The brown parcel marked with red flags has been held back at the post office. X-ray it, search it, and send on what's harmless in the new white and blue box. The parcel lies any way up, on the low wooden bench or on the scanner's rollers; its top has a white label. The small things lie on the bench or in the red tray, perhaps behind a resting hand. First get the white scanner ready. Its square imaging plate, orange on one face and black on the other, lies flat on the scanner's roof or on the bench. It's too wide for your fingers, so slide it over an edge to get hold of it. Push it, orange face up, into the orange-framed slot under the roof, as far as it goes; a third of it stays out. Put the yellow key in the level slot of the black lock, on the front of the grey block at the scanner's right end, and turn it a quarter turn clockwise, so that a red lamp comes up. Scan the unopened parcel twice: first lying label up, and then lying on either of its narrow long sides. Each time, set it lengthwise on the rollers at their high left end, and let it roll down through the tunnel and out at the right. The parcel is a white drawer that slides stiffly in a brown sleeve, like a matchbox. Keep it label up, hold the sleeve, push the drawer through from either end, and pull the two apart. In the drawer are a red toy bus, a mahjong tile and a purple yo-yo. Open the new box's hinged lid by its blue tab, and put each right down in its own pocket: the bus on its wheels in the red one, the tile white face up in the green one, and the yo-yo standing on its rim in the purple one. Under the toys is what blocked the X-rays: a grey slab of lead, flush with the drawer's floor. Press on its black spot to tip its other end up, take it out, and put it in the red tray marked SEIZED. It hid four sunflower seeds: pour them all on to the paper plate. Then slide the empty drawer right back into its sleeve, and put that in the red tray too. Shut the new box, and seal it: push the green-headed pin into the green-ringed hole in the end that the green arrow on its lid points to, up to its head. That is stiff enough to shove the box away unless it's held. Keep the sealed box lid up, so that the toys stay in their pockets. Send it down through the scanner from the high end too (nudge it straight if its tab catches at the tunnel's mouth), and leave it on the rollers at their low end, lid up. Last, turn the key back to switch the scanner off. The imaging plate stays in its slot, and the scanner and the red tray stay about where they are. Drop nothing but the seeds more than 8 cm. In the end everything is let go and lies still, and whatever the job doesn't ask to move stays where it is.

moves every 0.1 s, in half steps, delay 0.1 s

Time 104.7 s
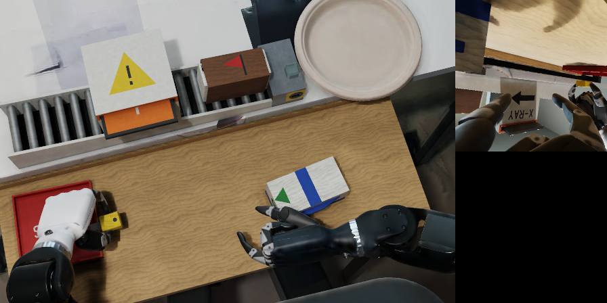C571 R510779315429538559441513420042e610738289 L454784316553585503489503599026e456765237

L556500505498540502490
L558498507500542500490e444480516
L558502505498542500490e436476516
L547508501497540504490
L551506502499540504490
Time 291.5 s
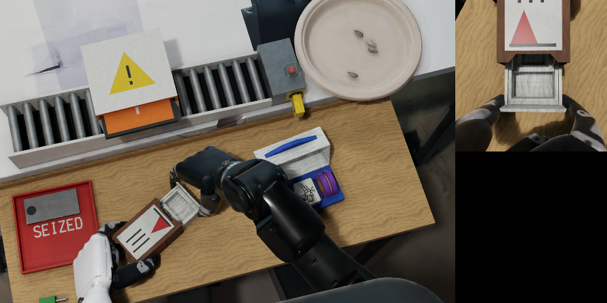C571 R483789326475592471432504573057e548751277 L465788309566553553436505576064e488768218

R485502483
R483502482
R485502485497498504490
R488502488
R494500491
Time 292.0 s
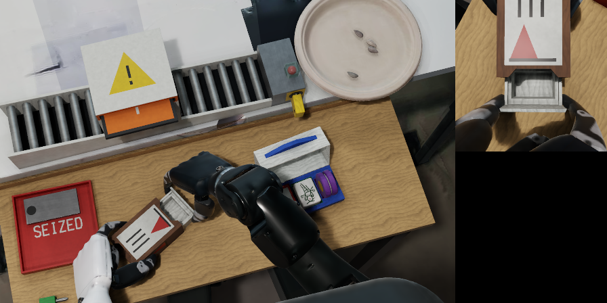C571 R481789324474592470432504573057e547752276 L465788309566553553436505576064e488768218

R493500493
R495500493
R495500493
R497498495
R498500498
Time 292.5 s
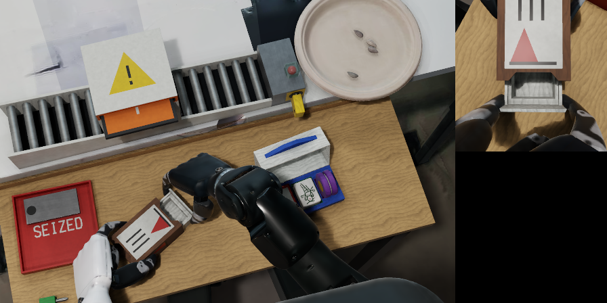C571 R481789323473592470432504573057e547752275 L465788309566553553436505576064e488768218

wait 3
R498498498500500500527
R498500498500500500527
R500502498498500500518
R505500507502500498505
R505500507
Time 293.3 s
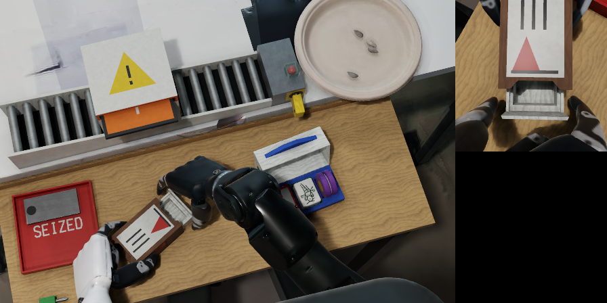C571 R479789322473591468431504572072e547752275 L465788309566553553436505576064e488768218

R505500507
R505500507
R519496520
R532492533
R533496531500500502493
R526498525501500504493
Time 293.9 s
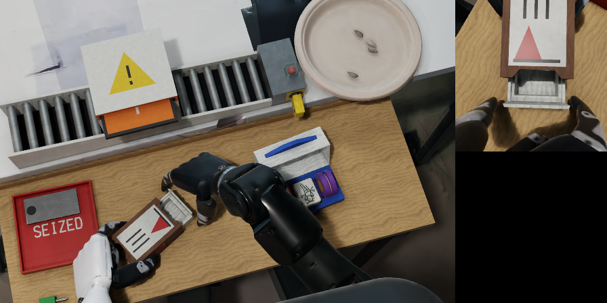C571 R483789325473591468430504571073e549752276 L465788309566553553436504576064e488768218

R515504515500496510477
R510508512501494515479
R512512512501494516472
R515514509499496516481
R506512499498498508492
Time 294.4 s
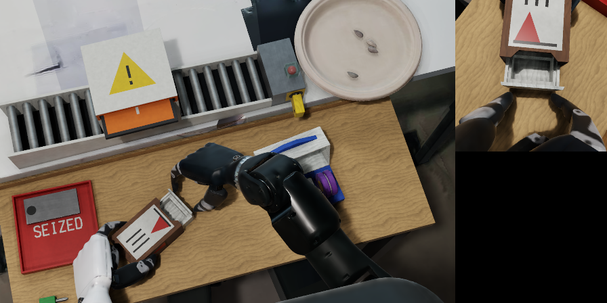C571 R484789327464588468426495567034e552752278 L465788309566553553436504576064e488768218

R494508489e512504500
R483504482e504502499
R487502485
R485500485
R481500482
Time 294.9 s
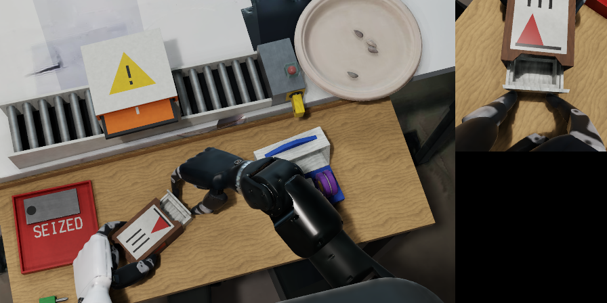C571 R483790326463587467427494568030e554753278 L465788309566553553436504576064e488768218

R474500477
R472498474
R479498480
R486498487e502502498
R498494500e511498508
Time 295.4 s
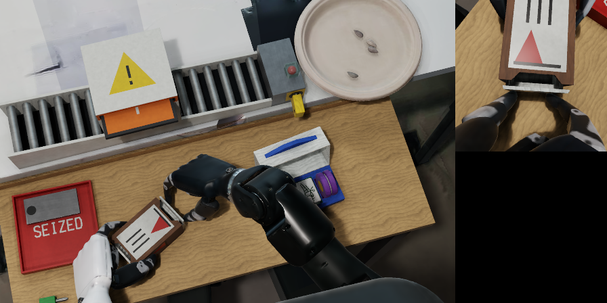C571 R479790322463587468427494568030e553754276 L465788309566553553436504576064e488768218

R509490508
R514490513
R510490510
R510492510
R510492510
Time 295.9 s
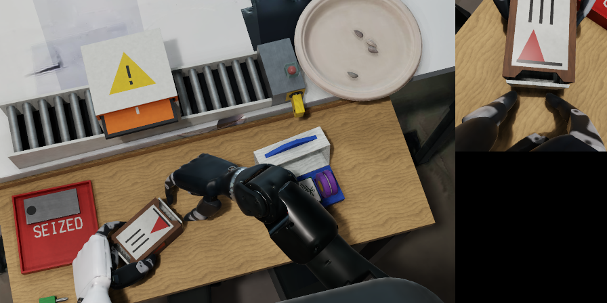C571 R481789323463587467427495568030e554753277 L465788309566553553435504576064e488768218

R512490512
R512490512
R510490512
R505494507
R501496504
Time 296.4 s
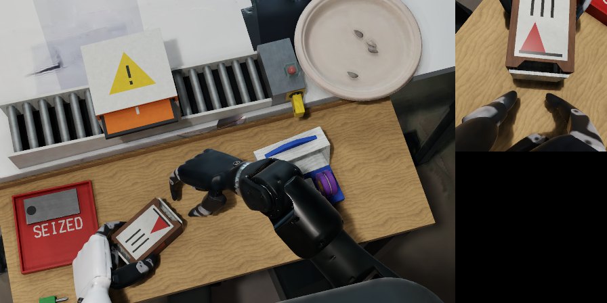C571 R483788325463587467426495567030e556753279 L465788309566553553435504576064e488768218

R500496502
R502496502
hold
R524484511503498494516 L498484500
R549468520509496487516 L496468497500504500490
R563460531511494484508 L494458497502506502490
R548474528509498487500 L489464502503504505490
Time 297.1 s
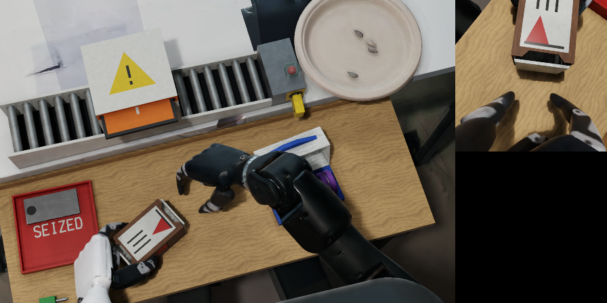C571 R489783327469589468424497565037e559752281 L465785308568553551437506578064e486768219

R549476530509498487519 L481466504504508503490
R560476528511496484519 L473464505502514500490
R571470534514494482512 L460456507504516503490
R550480526509496485500 L466468508503508505490
R552484526509498485520 L453478511503512505490e442500524
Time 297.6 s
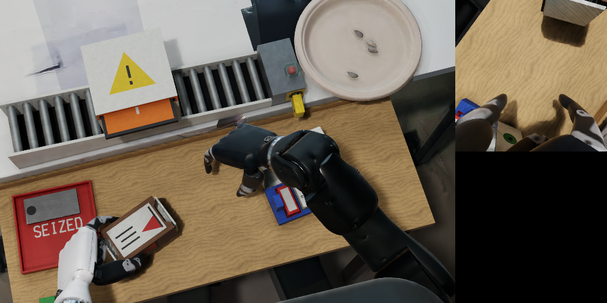C571 R502778333481594473422502562054e567748288 L460778309572554544445505583064e475769222

R560482526511494484520e552472535 L440482515504518501490
R571480532512494480511e564466539 L417482521503520505490
R561484534511500486500 L436486514501512504490
R561486534511498486513 L440494513501514504490e410484503
R566492529509494483513 L437500510504520503490e393476498
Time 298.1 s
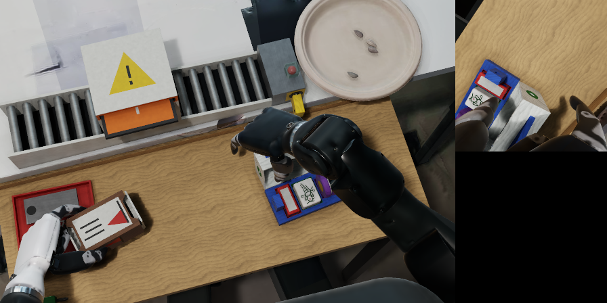C571 R514775337494598480419507558077e577743294 L449776312579551533459505591064e457767227

R576492531510494480508e560462528 L415508510501520506490
R555494523509498485500e554462527 L434502506501512506490
R561494532511498486500 L447500500501514504490e423470495
R565496535513496484500 L452504493504520501490e417462488
R563502531511496484500 L441512487499518504490
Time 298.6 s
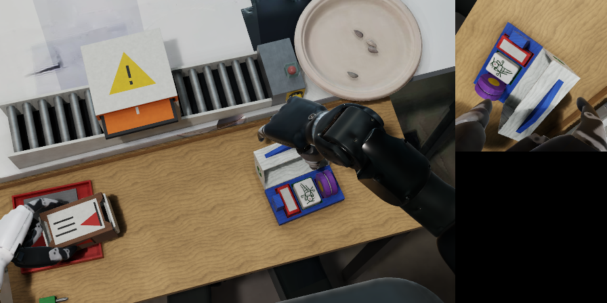C571 R526774342507599485417514554082e586737298 L437778312583551522473504596064e439762226

R552502524509498487500e540470512 L449510490499514504490
R530500516505500493500e530470514 L469512494502512502490e450470494
R518494514 L481514494502510502490e455472489
R506494509 L483514491499506504490
L491514494
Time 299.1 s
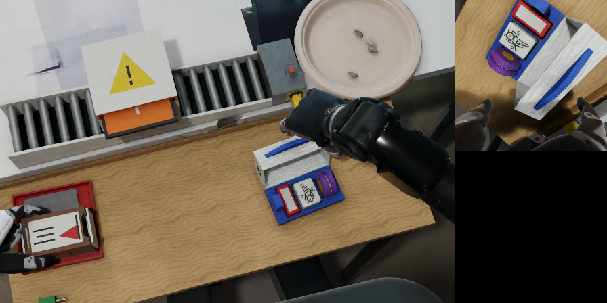C571 R535774345514598490417517554083e592732300 L428783309584553512483505598064e426755225

Re509484508 L498512500
Re510482510 L500512502e487492493
R505494507 L500510502e485490493
R501494506 L496512499
L496510501
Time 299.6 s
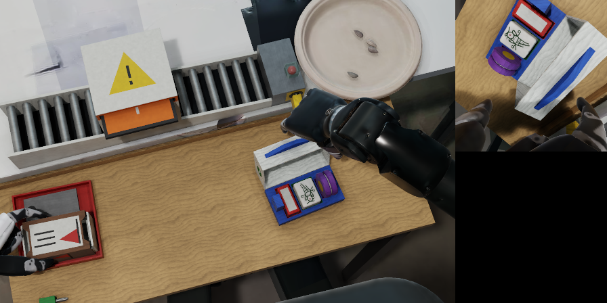C571 R535775345515598490417518554083e593731301 L428787309584553512484504599064e424753224

R498502498 L498504502
hold
Re505490505 Le489492496
Re505490505 Le489492496
hold
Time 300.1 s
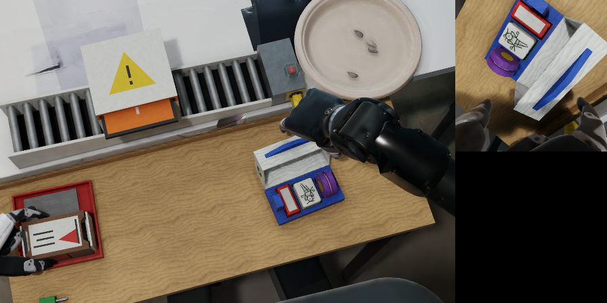C571 R534774345514599490417517554083e594730301 L428787309584553512484503599064e423753224

hold
hold
hold
R502522492 L500500500500500500526
R505540487 L500500500500500500526
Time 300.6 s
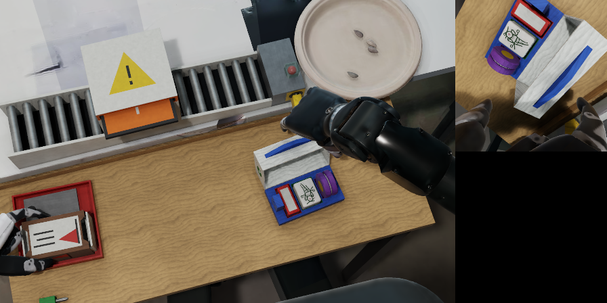C571 R534774346514599491417516554083e594730301 L428787309584553512484503599064e423752224

R505538485 L500500500500500500520
R507530485 L500498502500500500505
R511504476498500502500 Le487490495
R516484460497498504500 Le485488493
R527482454495498507500 L483478493
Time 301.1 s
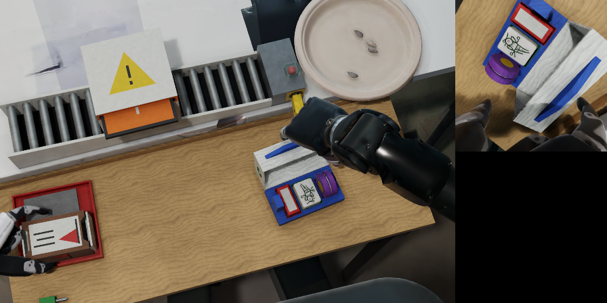C571 R535777341512599492416515553083e598732298 L427787309584553512484503599080e421751223

R533486455492500511500 L471452492
R537494456492502511500 L465442479501502506492
R537500454490502510500 L470444466500502510492
R538510452490500510500 L486466444497504514482
R537514454492500511500 L496488428497506516484e476474424
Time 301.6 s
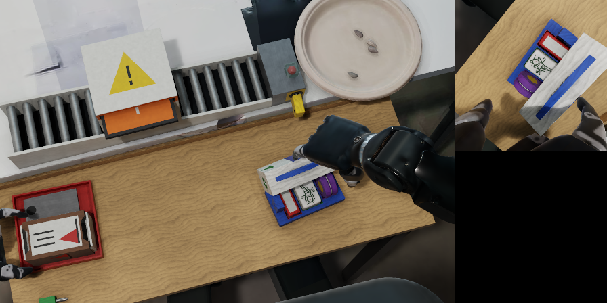C571 R540773331501599486414508551083e608734293 L421776304581558511485502599068e416746217

R533520457492500509500 L507520424494506519478e487480422
R530524461493500507500 L512542427492504521485
R525524466493500507500 L518548436493504517494
R523528466492500509500 L518556447494504519500
R523532464492498511500 L517564456493504523500
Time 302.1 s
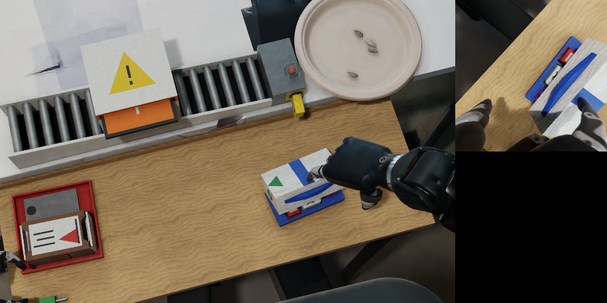C571 R544775324493598482414503551083e615736286 L421782290570571507487503599045e414744204

R522528472493500507500 L520548471495504513500
R521530476493500503500 L517522487e492490486
R514530478495500505500 L509506498e485482495
R511508484495502505500 L505500497
R509486494493504505500 L504498499
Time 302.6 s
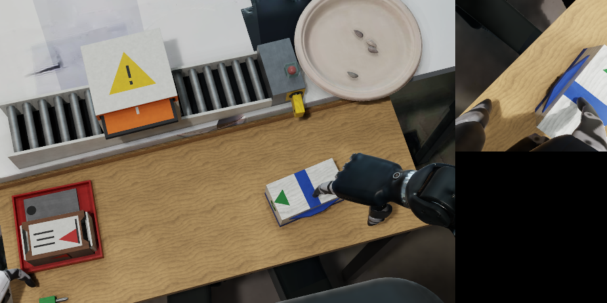C571 R547780319487597478413499550083e620739280 L423789285564577504488505599045e416744199

R510482510490514510500 L506498501
R510492522485522513500 L506500499
R509500526483528515500
R508504522482528517500 Le488486500
R504504521482528519500 Le486484499
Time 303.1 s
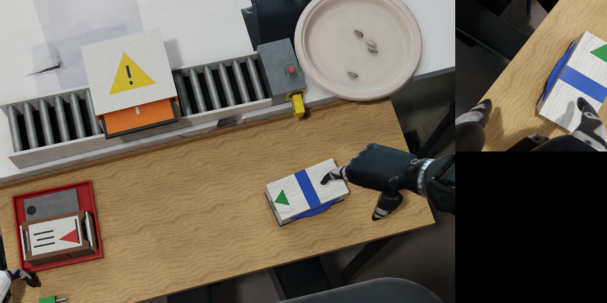C571 R549776323473592472422496562083e621739278 L424789285564576504488504599045e415743199

R501506518480528519500
R499506518480526519500
R497504518482526519500
R496508520482528519500e477532481
R497512518482526521500e473536481
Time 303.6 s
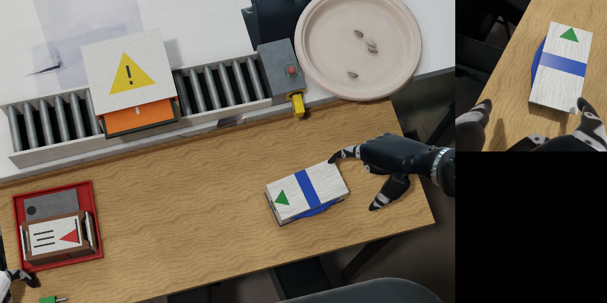C571 R550775331449581470442494581083e619743276 L424789285564577504489505599045e413742199

R492520511480522521500
R491524504480520517500 Le487488502
R495520507486518511500 Le487486502
R495514503493510507500
R495512503493508507500
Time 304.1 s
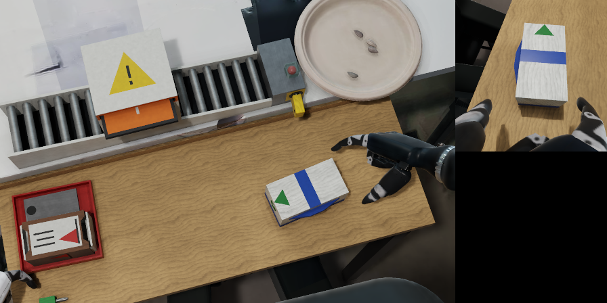C571 R549778334436571470455498589083e615747273 L424789285564577504489505599045e412740198

R497512506492510509500
R497516507490512510500e478522490
R497518506490512510500e476522489
R493516497493506507500
R491512492
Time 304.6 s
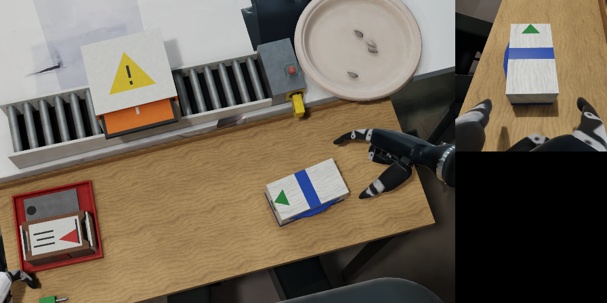C571 R549780336429565472463500593083e612750272 L424789285564577504489505599045e412740198

R497506495
R499504496
R499504496
R499506496
R498504498
hold
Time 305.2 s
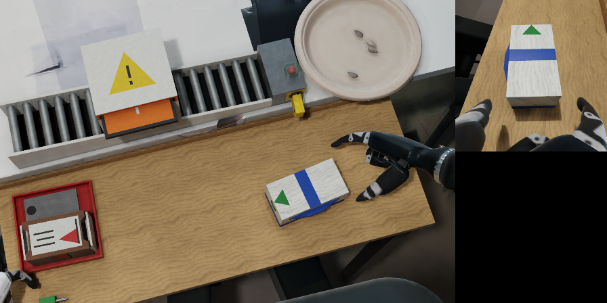C571 R549780336428564472463500593083e611751271 L424789285564577504489505599045e412740198

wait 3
R489512494500498498500 L512512502498502500500
R476524489500494498500 L524526505
R470524488 L528530503
R470522488 L528530503
R481510494 L514518501
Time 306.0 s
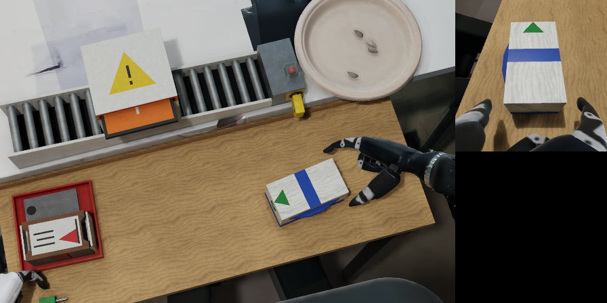C571 R546784334429565471462501593083e609752271 L428793285565576502490506599045e413742199

R491506496 L506510501
R496502499500500500460 L500502502500500500460
R498500500500500500460 L500502502500500502460
R498500500500500500460 L500502500500500502487
R498500500500500500460 L500502500500500500491
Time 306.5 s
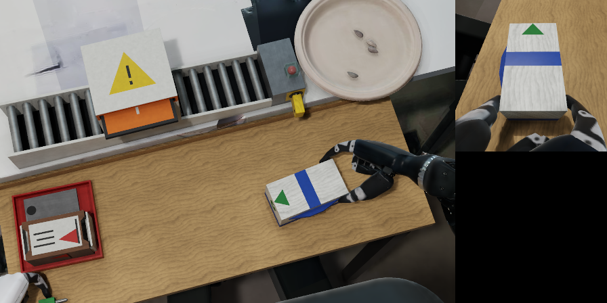C571 R544785334429564470462501592062e608753271 L429795285564576502490506599015e415743199

R498500500500500500460 L500502500500500500491
R498500500500500500460 L500500500500500500491
L502470500
L502440500
Re489508496 L498450500
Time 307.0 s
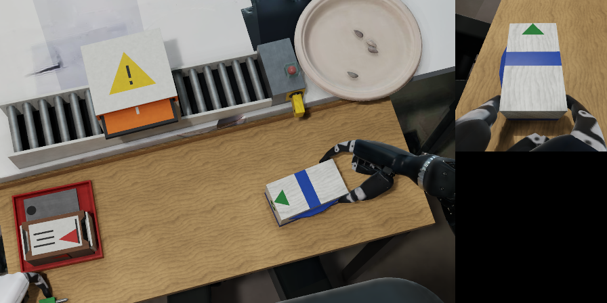C571 R544785334429564470462501592062e608753271 L430790286565576502489506599015e414743199

Re489508496 L492480498
R496502497 L496498497
R479500502500508500490
R458500504500514500490
R440500505502516502490
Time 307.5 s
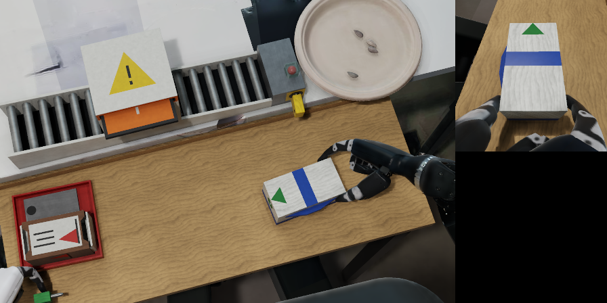C571 R542785335429565473466501594062e605755270 L429787286564577503490504599015e412741199

R431500499499516504490
R452500497499510504490e438528484
R456500496499506504490e432528481
R454502493497508504490
R450500494497510504490
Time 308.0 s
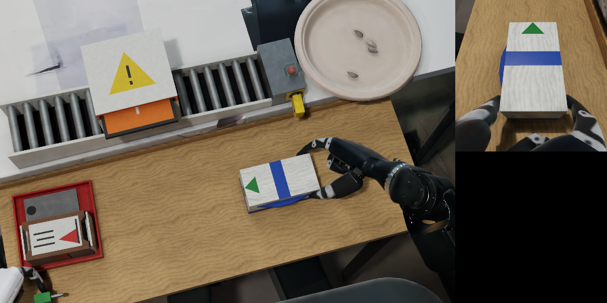C571 R531785337426566484478499597062e592760267 L429787286564576503490505599015e412741199

R463498491497504504490e430520480
R465500489495504505490
R469500492497504506490
R474500495
R480500498498504502490e446508485
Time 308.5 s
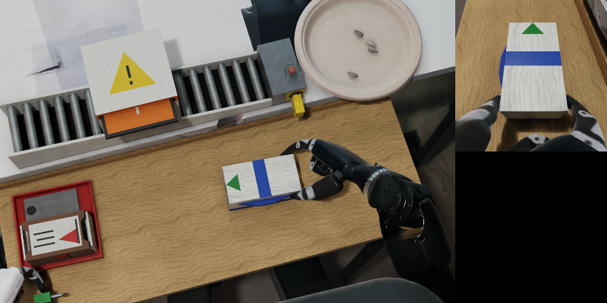C571 R525785336425565486482499598062e581764264 L429787286564576503490505599015e412741199

R482500499498506502490e440508484
R472500497498506502490
R474500495
R486500497
R494500499e475500493
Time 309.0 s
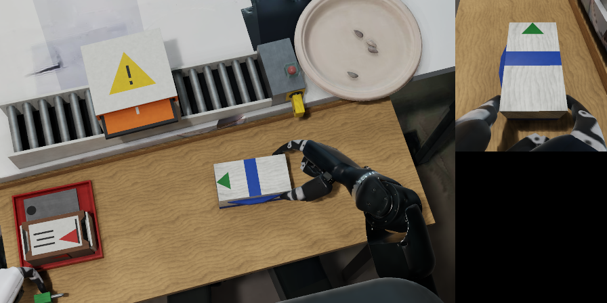C571 R521785336425565489485500599062e573765262 L429787286564576503490505599015e412741199

Re479500494
R494502497
hold
hold
hold
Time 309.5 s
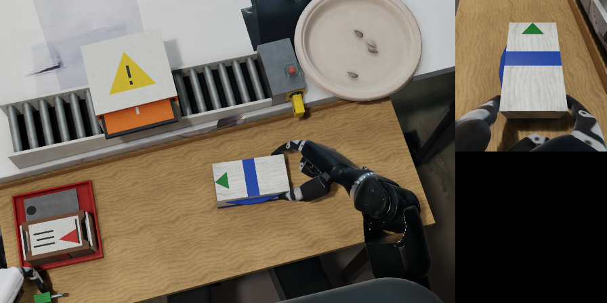C571 R521785336424564489486500599062e571765261 L429787286564576503490505599015e412741199

R501504496
hold
hold
hold
L526494513
L552486526
